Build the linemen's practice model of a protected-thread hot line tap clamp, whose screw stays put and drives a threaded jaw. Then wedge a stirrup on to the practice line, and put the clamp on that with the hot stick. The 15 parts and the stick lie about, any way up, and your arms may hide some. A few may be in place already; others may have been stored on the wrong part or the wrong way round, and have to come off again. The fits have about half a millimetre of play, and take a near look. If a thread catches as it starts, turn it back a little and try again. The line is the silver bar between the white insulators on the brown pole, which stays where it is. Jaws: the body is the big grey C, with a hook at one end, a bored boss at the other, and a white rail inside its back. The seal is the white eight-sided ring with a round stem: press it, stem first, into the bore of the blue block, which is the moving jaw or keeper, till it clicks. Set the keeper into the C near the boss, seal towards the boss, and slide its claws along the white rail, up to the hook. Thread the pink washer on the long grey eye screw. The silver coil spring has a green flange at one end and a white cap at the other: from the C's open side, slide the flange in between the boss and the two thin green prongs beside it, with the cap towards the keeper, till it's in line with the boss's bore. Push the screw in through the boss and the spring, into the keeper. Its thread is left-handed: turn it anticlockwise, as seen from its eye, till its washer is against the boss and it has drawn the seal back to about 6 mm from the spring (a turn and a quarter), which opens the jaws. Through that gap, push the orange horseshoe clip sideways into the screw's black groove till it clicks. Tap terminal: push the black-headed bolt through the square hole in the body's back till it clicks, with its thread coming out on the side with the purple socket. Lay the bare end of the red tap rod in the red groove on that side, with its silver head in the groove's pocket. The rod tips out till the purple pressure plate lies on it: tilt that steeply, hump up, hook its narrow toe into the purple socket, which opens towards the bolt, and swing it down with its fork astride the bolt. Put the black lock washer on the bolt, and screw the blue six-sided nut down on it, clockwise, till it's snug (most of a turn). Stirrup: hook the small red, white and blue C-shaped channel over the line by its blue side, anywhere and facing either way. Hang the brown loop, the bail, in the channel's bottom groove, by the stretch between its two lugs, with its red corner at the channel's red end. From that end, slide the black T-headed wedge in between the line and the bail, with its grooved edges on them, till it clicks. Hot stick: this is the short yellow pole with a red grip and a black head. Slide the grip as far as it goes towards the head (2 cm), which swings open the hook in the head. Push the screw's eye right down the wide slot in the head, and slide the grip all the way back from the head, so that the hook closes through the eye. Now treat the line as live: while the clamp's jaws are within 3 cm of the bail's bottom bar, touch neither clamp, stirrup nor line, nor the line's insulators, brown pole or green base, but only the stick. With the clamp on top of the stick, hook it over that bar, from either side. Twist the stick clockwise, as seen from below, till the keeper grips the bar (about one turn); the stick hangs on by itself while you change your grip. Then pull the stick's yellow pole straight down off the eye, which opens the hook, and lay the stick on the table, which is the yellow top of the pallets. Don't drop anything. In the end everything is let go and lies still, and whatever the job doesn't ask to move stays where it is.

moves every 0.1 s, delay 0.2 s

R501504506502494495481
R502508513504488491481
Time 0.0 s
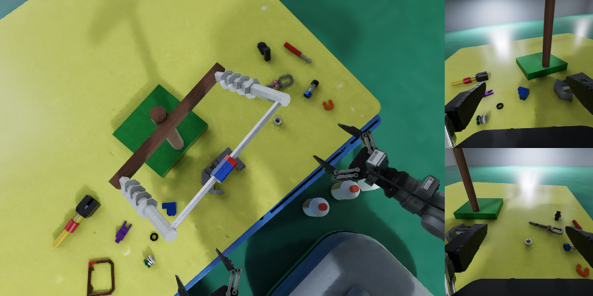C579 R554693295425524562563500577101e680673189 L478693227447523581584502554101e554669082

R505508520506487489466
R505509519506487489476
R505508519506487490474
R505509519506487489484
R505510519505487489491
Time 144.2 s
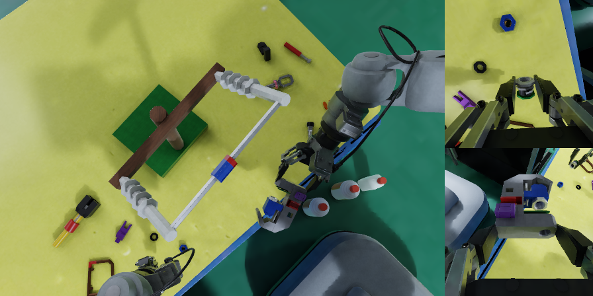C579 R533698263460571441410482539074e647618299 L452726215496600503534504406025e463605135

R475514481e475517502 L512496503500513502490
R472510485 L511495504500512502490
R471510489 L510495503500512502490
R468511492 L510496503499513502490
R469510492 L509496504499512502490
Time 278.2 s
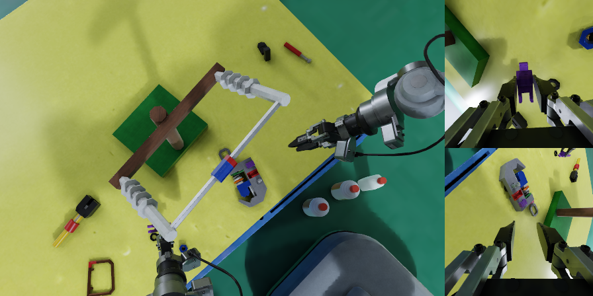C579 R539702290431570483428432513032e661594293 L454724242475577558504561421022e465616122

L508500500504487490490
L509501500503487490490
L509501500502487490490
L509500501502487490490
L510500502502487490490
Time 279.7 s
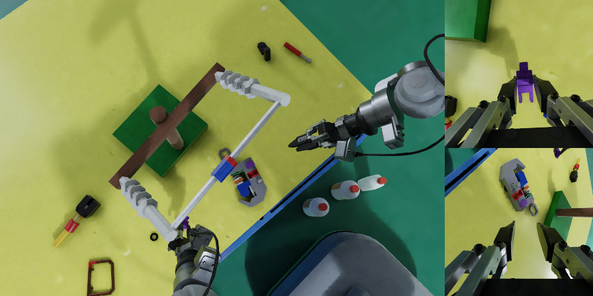C579 R539702290431570483428432513032e661594293 L468724243480586547585539464022e466623125

L505502499497486492490
L505501499497485493490
L505501499497485493490
L506502499496486492490
L505502499496485493490e498491518
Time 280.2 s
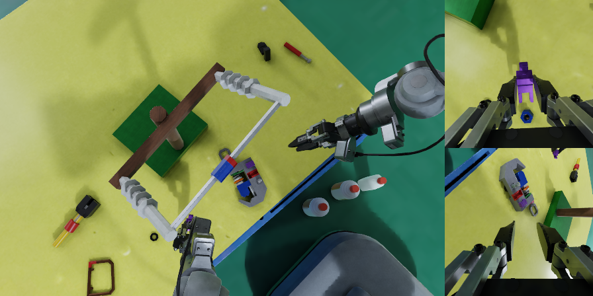C579 R539702290431570483428432513032e661594293 L473724244483591538597523489022e463615135

L504501500496485494490
L505501500495485493490
L505501501495484493490
L505501502495484494490e500489523
L506502501495484494490e500484526
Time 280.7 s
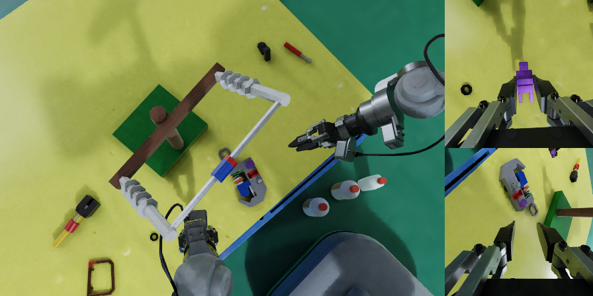C579 R539702290431570483428432513032e661594293 L477724243488596526598508516022e462613144

L502501500494484496490
L503502499494483496490
L505502501494484495490
L505502502494484495490e503493523
L504503502494483496490e503495523
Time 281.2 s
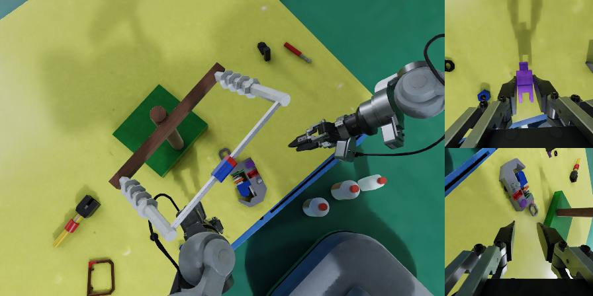C579 R539702290431570483428432513032e661594293 L482725243493599514589500545022e463610154

L500506499495489499490
L499509499497494500490
L501510498498496499490
L501509499498497499490
L501509499498496500490
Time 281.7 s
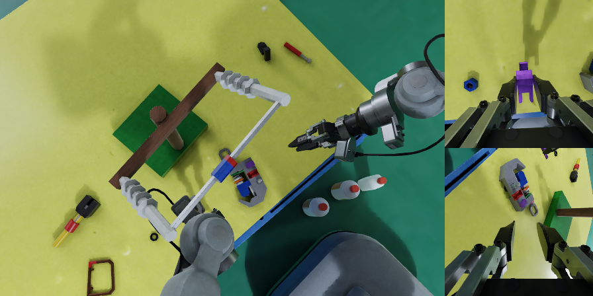C579 R539702290431570483428432513032e661594293 L484727244497600505578499562022e464610162

L501509499498496500490e501513502
L501507498e500514499
L501504499
L499502499
L498501499
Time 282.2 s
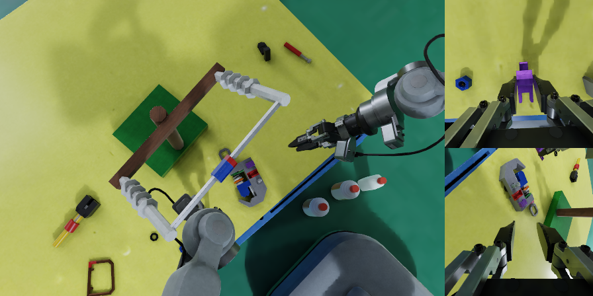C579 R539702290431570483428432513032e661594293 L486730244497600503575500566022e464614163

L498501498
L499501498
L499501498
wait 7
L499504501
L498507502
L499505501
L499505501499500500490
